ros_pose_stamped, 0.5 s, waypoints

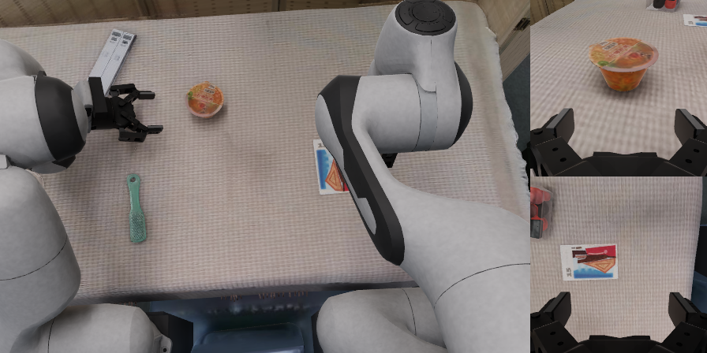R 322 -255 296, -3 -2 -100, -100 0 3, 85. L 531 194 51, 21 -88 -43, -97 -23 1, 85. Camera -24 -49 1087, 34 -1 -94, -5 -100 -1
right_pose: {position: {x: 0.3220, y: -0.2552, z: 0.2962}, orientation: {x: 0.706, y: -0.708, z: -0.006, w: 0.018}}
right_gripper: {position: 0.0849}
left_pose: {position: {x: 0.5308, y: 0.1939, z: 0.0515}, orientation: {x: 0.665, y: -0.523, z: 0.416, w: 0.333}}
left_gripper: {position: 0.0850}

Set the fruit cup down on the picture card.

left_pose: {position: {x: 0.5365, y: 0.1876, z: 0.0355}, orientation: {x: 0.653, y: -0.510, z: 0.440, w: 0.346}}
